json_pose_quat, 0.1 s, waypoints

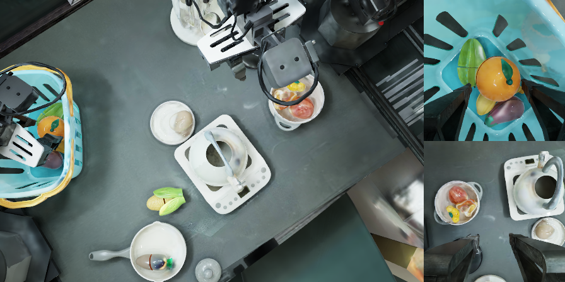R -9 -162 214, -31 2 -95, 11 99 -1, 35. L 165 226 73, 14 -33 -94, -92 -38 -1, 62. Camera -125 3 703, 11 -8 -99, -58 -82 0
{"right": {"position": [-0.009, -0.162, 0.214], "rotation": [0.158, -0.055, -0.986, -0.001], "gripper": 0.035}, "left": {"position": [0.165, 0.226, 0.073], "rotation": [0.097, 0.818, -0.547, 0.152], "gripper": 0.062}}

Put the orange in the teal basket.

{"right": {"position": [-0.009, -0.163, 0.214], "rotation": [0.158, -0.055, -0.986, -0.002]}, "left": {"position": [0.164, 0.225, 0.096], "rotation": [0.100, 0.817, -0.549, 0.147]}}
